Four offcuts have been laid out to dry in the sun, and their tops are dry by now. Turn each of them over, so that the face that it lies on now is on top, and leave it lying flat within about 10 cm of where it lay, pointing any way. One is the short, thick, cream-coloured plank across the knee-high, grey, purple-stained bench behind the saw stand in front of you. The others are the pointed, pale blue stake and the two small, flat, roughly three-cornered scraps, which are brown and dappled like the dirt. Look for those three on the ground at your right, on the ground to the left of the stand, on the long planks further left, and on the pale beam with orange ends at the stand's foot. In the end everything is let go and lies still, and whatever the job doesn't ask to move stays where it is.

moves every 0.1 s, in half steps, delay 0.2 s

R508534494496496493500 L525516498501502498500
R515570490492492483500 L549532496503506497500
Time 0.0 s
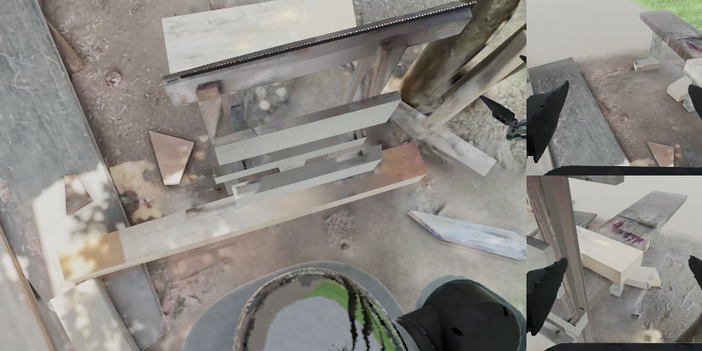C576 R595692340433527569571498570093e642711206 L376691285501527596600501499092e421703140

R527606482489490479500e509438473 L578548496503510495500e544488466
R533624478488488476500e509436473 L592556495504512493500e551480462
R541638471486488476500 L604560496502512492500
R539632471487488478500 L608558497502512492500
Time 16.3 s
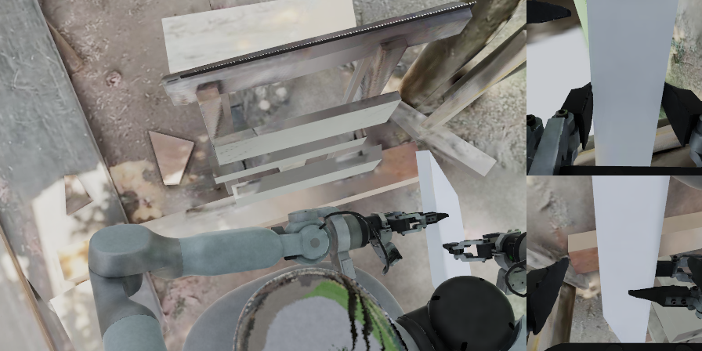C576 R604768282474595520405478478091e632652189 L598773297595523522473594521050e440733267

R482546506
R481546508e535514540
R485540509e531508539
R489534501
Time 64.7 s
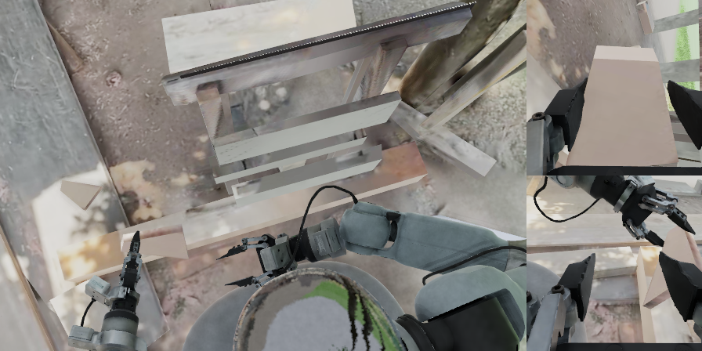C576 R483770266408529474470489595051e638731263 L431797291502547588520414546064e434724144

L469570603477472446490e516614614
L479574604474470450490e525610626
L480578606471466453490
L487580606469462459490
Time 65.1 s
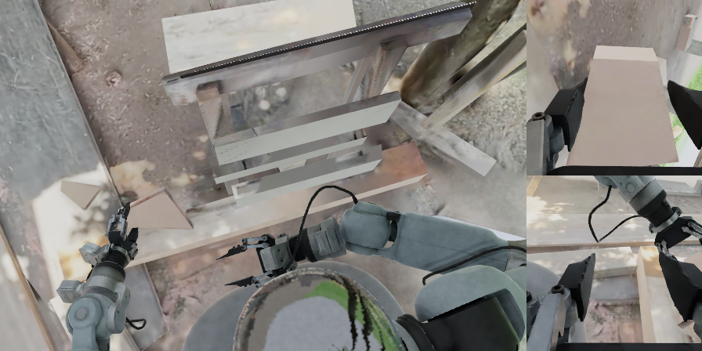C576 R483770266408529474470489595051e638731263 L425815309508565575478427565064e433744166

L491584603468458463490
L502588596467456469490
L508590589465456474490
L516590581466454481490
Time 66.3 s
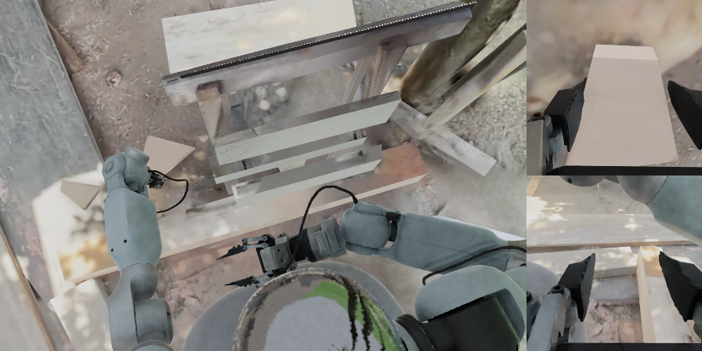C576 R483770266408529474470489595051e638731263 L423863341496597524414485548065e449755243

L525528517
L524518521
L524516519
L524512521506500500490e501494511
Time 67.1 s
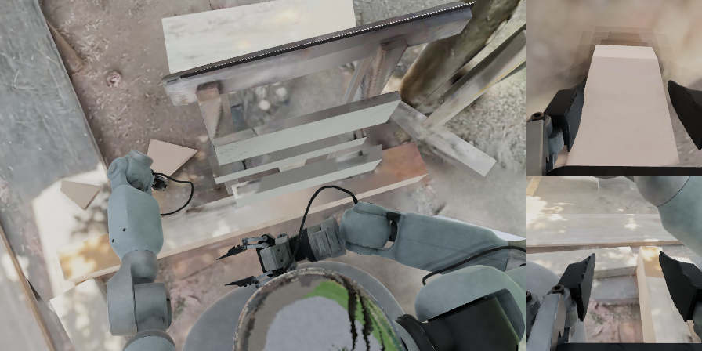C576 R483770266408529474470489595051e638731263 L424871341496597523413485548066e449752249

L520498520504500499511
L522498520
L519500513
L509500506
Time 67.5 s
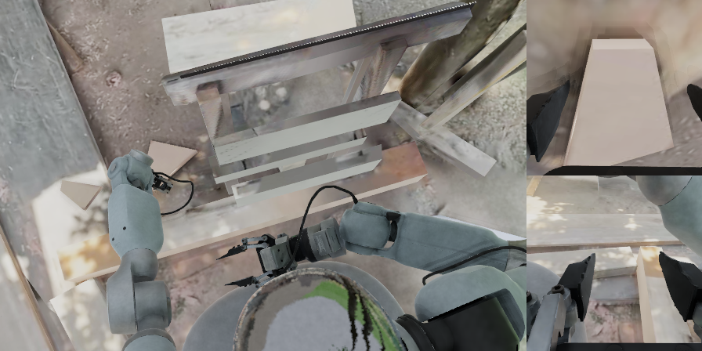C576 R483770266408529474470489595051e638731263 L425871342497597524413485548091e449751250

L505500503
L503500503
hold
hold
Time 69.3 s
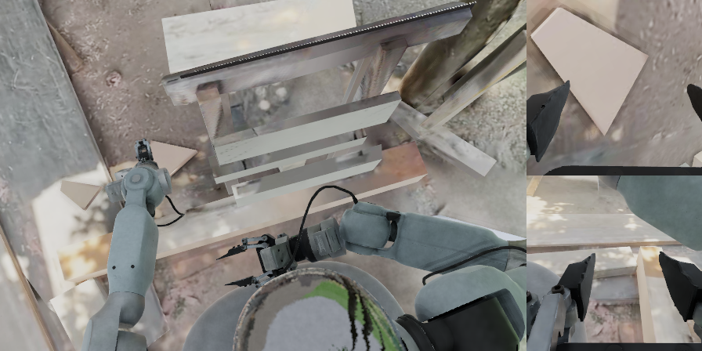C576 R483770266408529474470489595051e638731263 L428848349486585550484448584091e435755226

L514468510513558545500
L514468510513556545500
L513464512513554547500
L513462514512552549500
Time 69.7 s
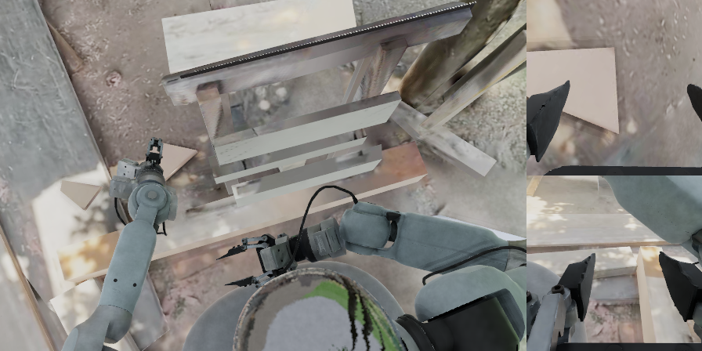C576 R483770266408529474470489595051e638731263 L429842352483574565536444574091e426751221

L517462513514552549500
L515462512514552549500e473482487
L512460511516550550500e474482487
L512458511516546550500
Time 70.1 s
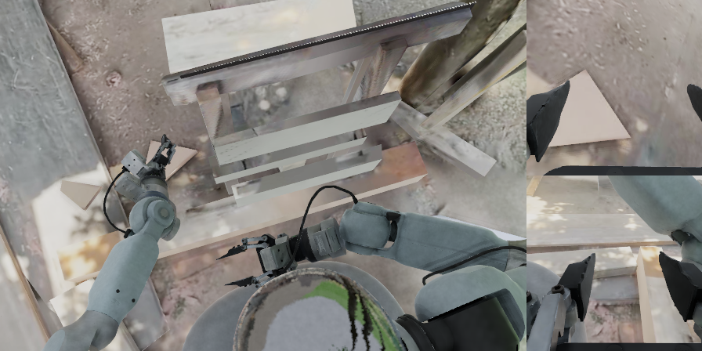C576 R483770266408529474470489595051e638731263 L432833356486561578579459546091e419747219

L512460509517544552500
L513454512520544551500
L512456509520544551500
L508454510521542553500
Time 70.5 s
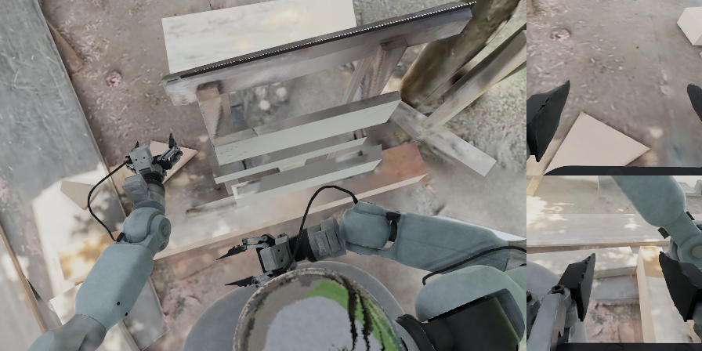C576 R483770266408529474470489595051e638731263 L435824358494545589599489512091e413742219

L510450511524542552500
L510450509524542552500e481480501
L506450508524538550500e485482502
L506446510527536548500
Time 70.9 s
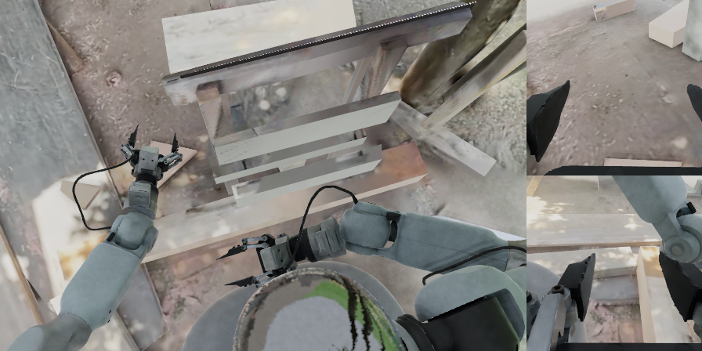C576 R483770266408529474470489595051e638731263 L438813361509530595594528482091e408736221

L506444510528538549500
L504444509531538547500
L500442506531536546500
L501440504531536546500
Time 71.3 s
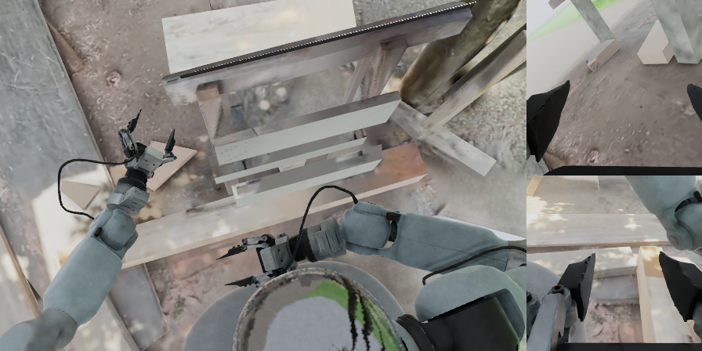C576 R483770266408529474470489595051e638731263 L441800363529515595571563468091e405732223

L498434506534536544500e492482516
L498430506534536542500e494484521
L496428507535534538500
L498424506536534536500
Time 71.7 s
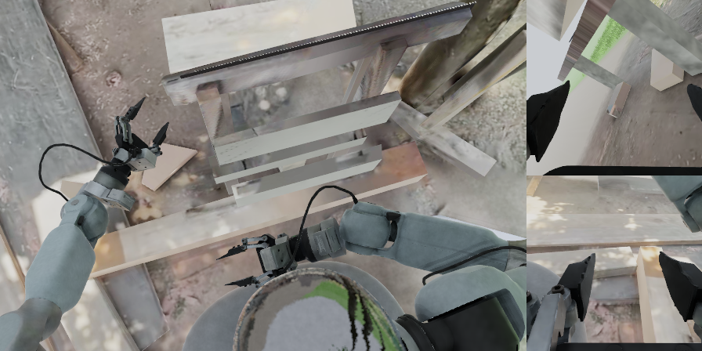C576 R483770266408529474470489595051e638731263 L443787364551506586537588472091e403727228

L499432504533530533500
L498440501528526528500
L500446500525524523500
L499452498523522523500
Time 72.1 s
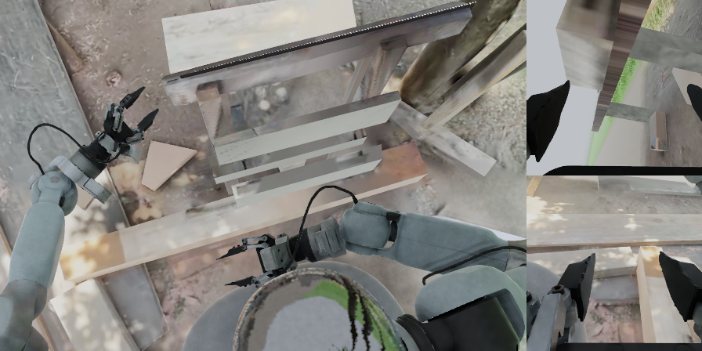C576 R483770266408529474470489595051e638731263 L443771365568499573511599491091e401721236

L499478498511512513500
L496496499
L502508494
L501502496
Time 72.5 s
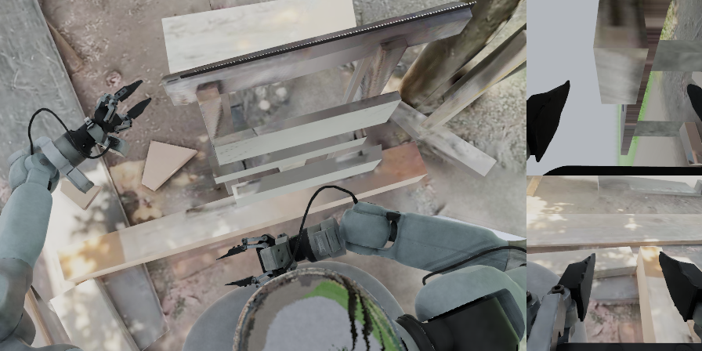C576 R483770266408529474470489595051e638731263 L443765365575499566501600500091e400714242

L501500498
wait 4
L526496513
L551490528
L570484539
L571486544
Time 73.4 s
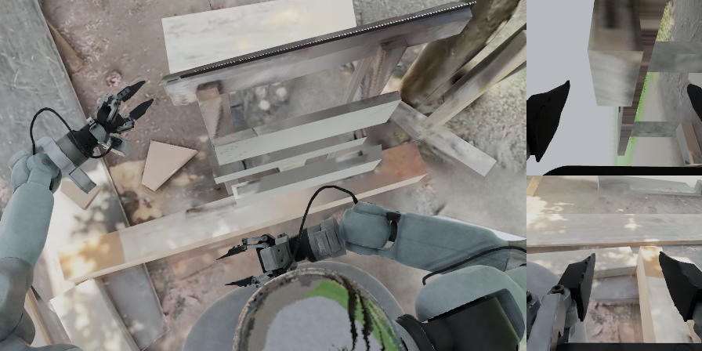C576 R483770266408529474470489595051e638731263 L447765367575500566500600499091e401714244

L557492542
L548496539e521494539
L532498535e518490536
L528502526
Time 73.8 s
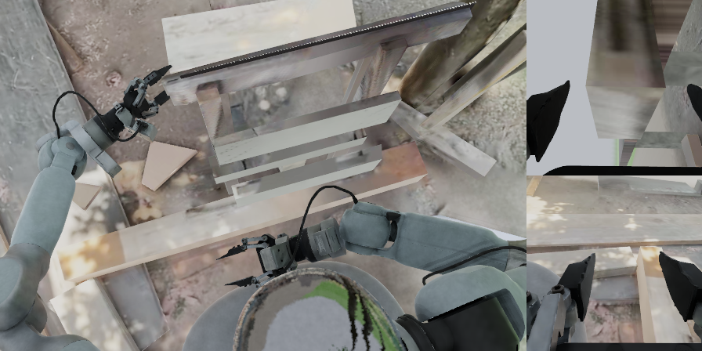C576 R483770266408529474470489595051e638731263 L460763375575499566501600500091e405715249

L520504520
L518502519
L514500516
L513498514
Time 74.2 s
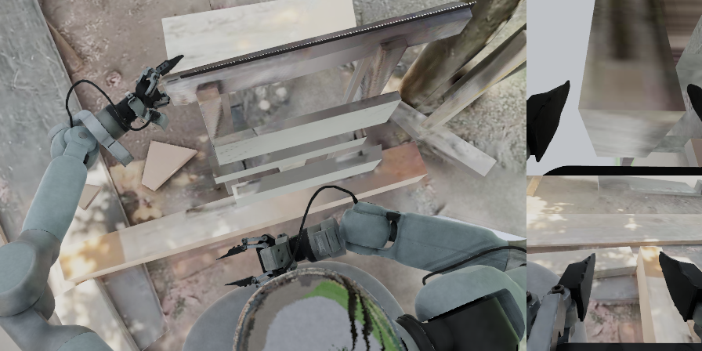C576 R483770266408529474470489595051e638731263 L465763380575500566501600500091e408714255

L507498512e506488516
L506498510e504486516
L503504503501500502460
L499504502499500502460
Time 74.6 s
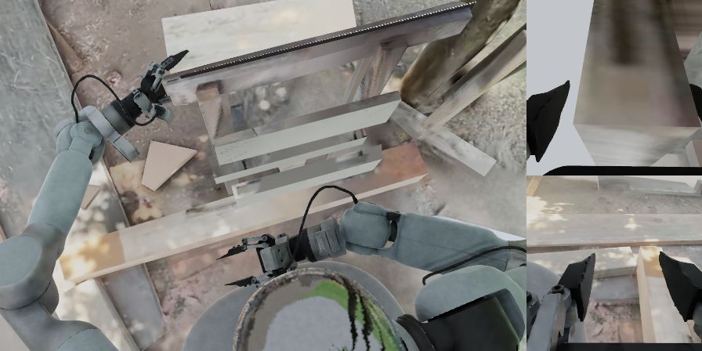C576 R483770266408529474470489595051e638731263 L467763382575499566501600500091e409713257

L499502502499500502460
L502500501500500500460
L502498501500500500460
L502498501500500500460
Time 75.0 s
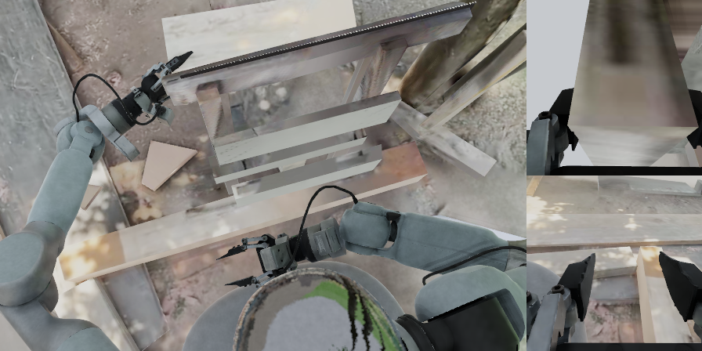C576 R483770266408529474470489595051e638731263 L466763382575500566500600500060e409713257

L502498501500500500460
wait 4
L500490500496500499490
L500482500492500498490
L500466500482500497490
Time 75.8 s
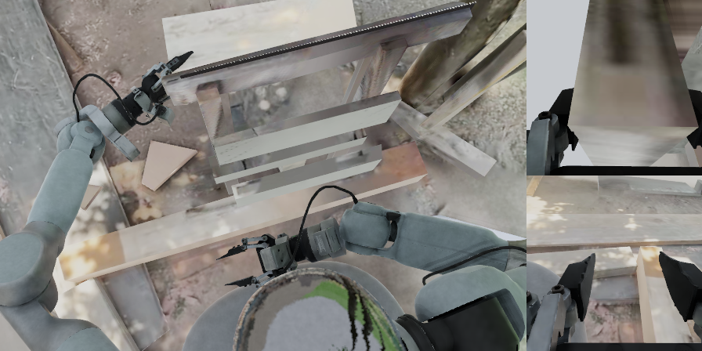C576 R483770266408529474470489595051e638731263 L467763382575501566500600498060e408711257

L500454500472500495490
L501450498469498494490
L503454497469496492490
L505456495467496491490
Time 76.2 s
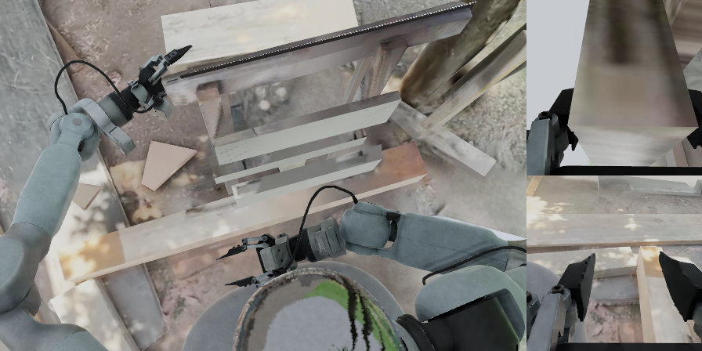C576 R483770266408529474470489595051e638731263 L466758382574512566503598479060e403704254

L505456495467496491490
L505458495465492491490
L505460495461490490490
L506460493456486486490
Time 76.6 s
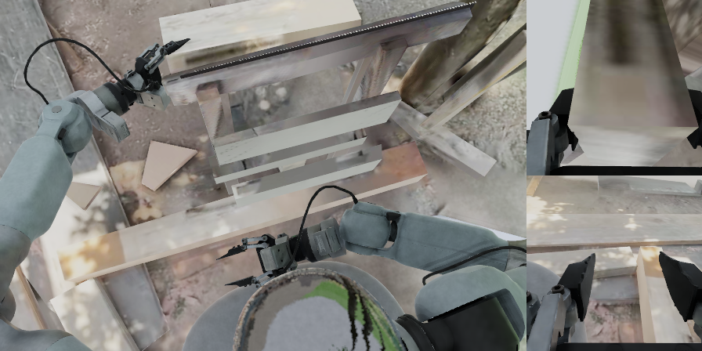C576 R483770266408529474470489595051e638731263 L467752381572526565510588454060e399695252

L504460491450484485490
L507462487447480482490e489480487
L509464488447478480490e493492488
L514472487449474474490
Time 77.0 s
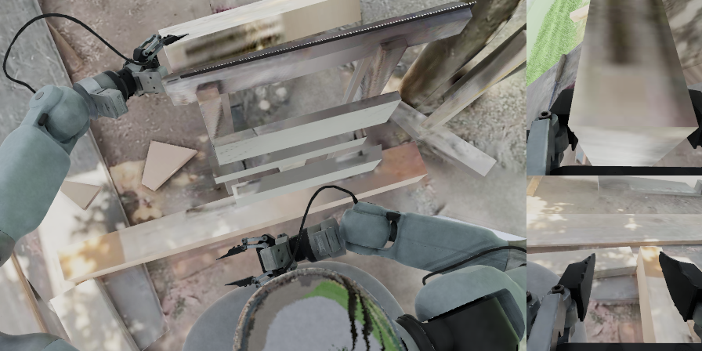C576 R483770266408529474470489595051e638731263 L468746379567543561526563427060e397687250

L513476489449472472490
L513478491450470470490
L512480493452470469490
L514482493456468464490e501528496
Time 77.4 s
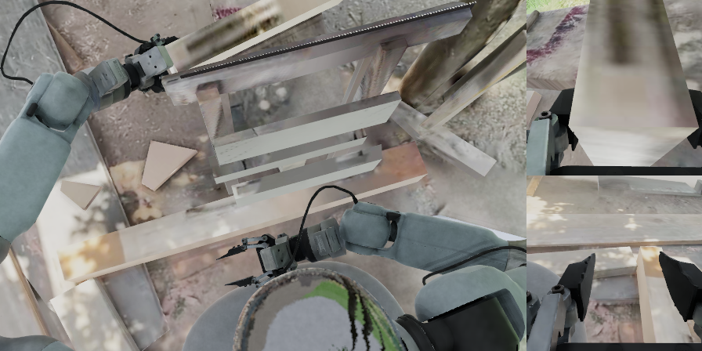C576 R483770266408529474470489595051e638731263 L470744375564554554551522417060e396687249

L516482496457466460490e500538492
L513484497460468456490
L511486499462468457490
L507494498464468455490
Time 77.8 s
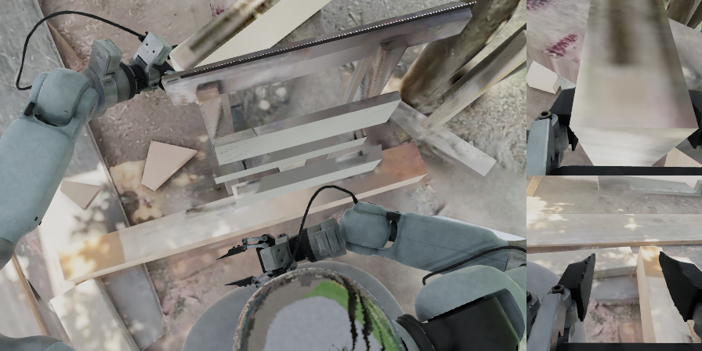C576 R483770266408529474470489595051e638731263 L474744372568554550569478431060e396692248

L507498498467470454490
L507506498468472450490
L506512500470474449490e498526483
L504518499473476447490e500524485
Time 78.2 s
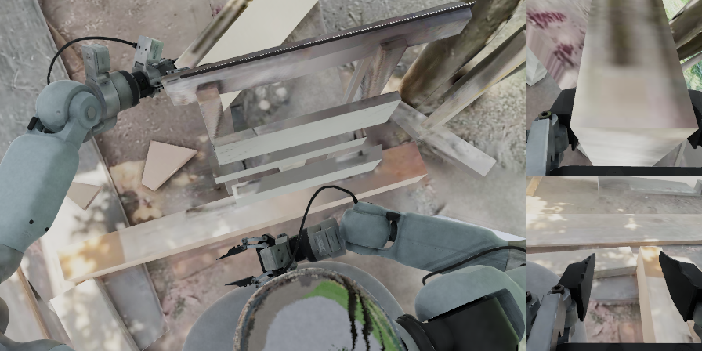C576 R483770266408529474470489595051e638731263 L478745371573544552567439457060e396699245

L504524501474478448490
L504530501475482446490
L503532503477484444490
L503532505480488449490
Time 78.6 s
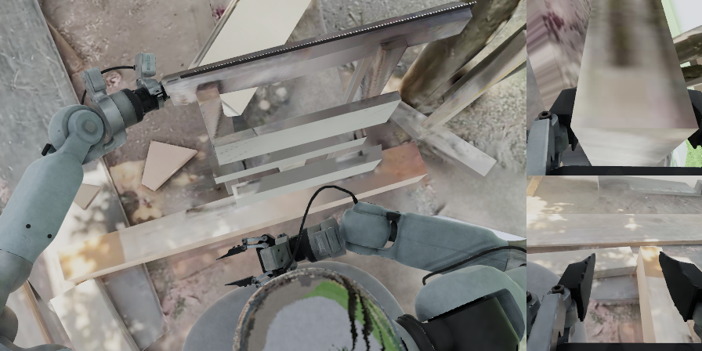C576 R483770266408529474470489595051e638731263 L480751369579526556542411482060e398707243

L501528504483492454490
L498522506488494466490e519522515
L496518507494496476490e514510518
L496514507496498482490
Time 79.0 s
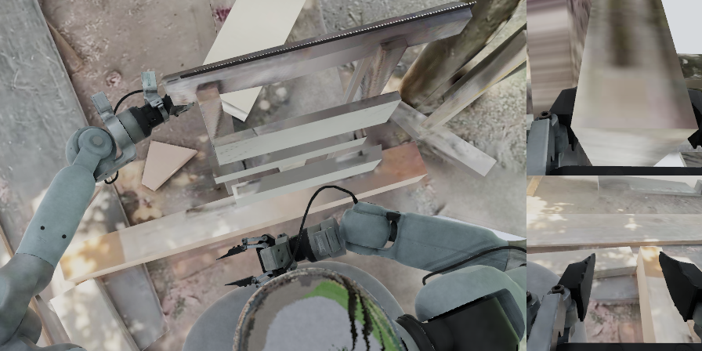C576 R483770266408529474470489595051e638731263 L481759369581509558513401497060e402716243

L496512507498498485490
L497510505497498489490
L497508503498498491490e505494514
L497506503500498494490e502486515
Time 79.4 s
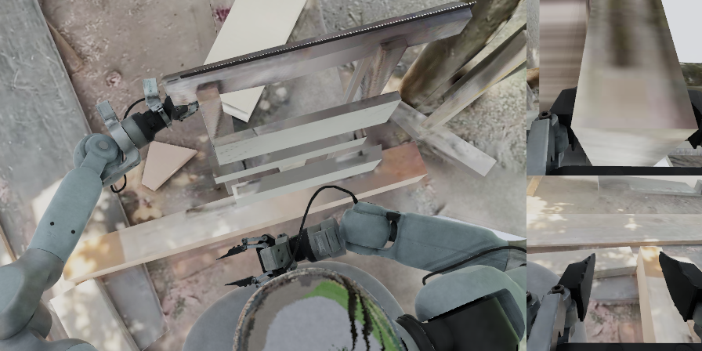C576 R483770266408529474470489595051e638731263 L481762369581502559503400500060e405718246

L497504503
L497502503
L497500503
L497498503
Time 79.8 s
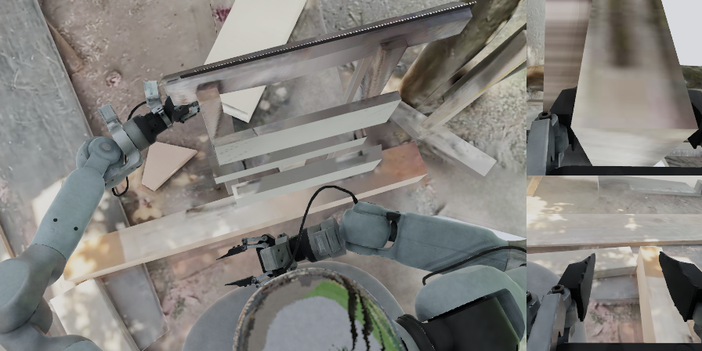C576 R483770266408529474470489595051e638731263 L481763369581500559500400500060e405717248

L497498503
L497500503
L497500503
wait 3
L498498501500500500532
L500498500500500500532
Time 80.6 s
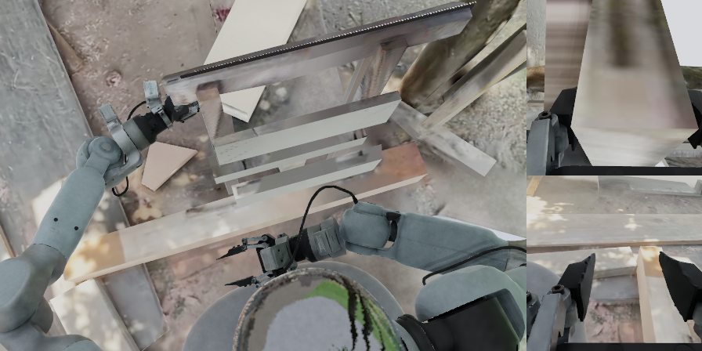C576 R483770266408529474470489595051e638731263 L480763370581500559500400500060e405717248

L500498500500500500529
L501504496498500499512
L501506498
L501506498
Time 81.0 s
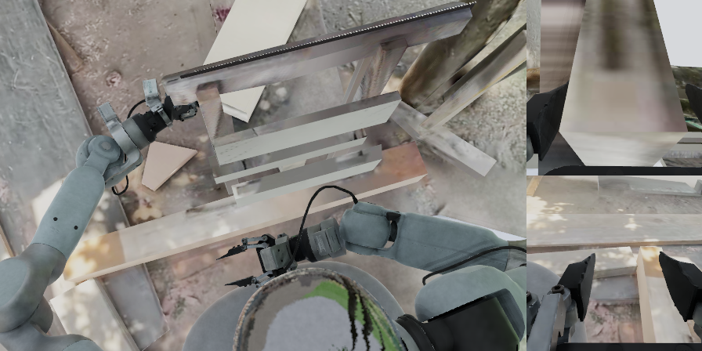C576 R483770266408529474470489595051e638731263 L480762370580500560500400500091e405717248

L499504498
L501504498
L476502481
L453502465
L425504447
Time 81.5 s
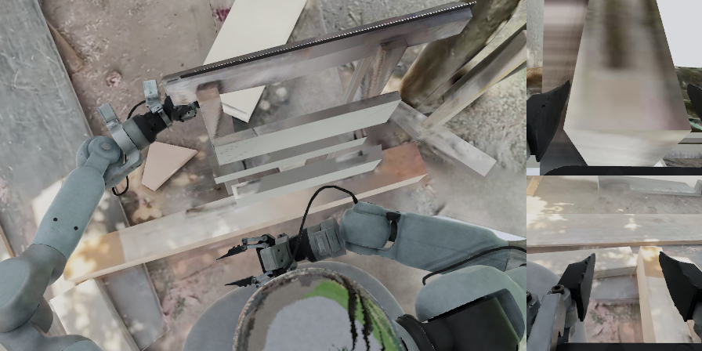C576 R483770266408529474470489595051e638731263 L479762369581500559500400500091e404717246

L418502435
L425502441
L440502453
L474500474e488482491
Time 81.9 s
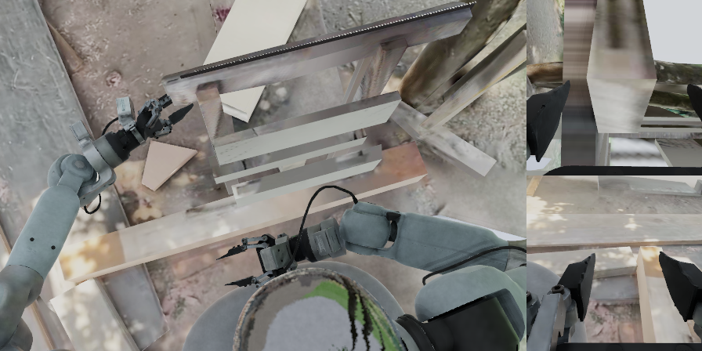C576 R483770266408529474470489595051e638731263 L462763358580500560500400500091e398714238

L492502492e495486503
hold
hold
hold
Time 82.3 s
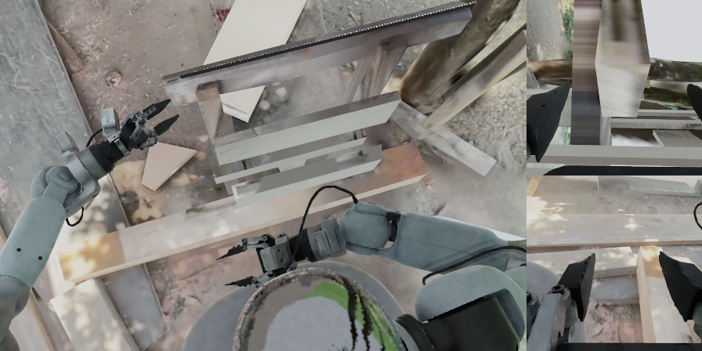C576 R483770266408529474470489595051e638731263 L459763354580501560500400501091e396711235

hold
hold
hold
hold
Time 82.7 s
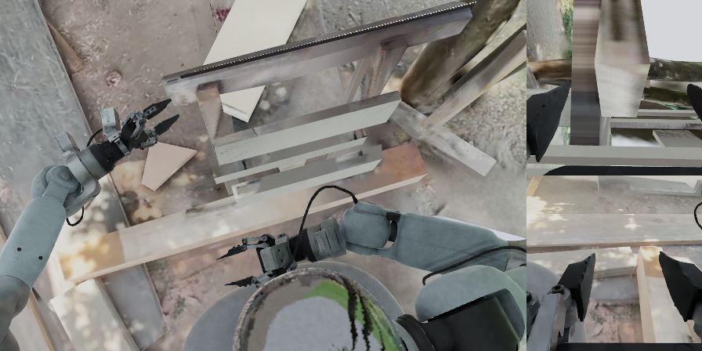C576 R483770266408529474470489595051e638731263 L459763354580500560500400500091e396711235

hold
hold
hold
hold
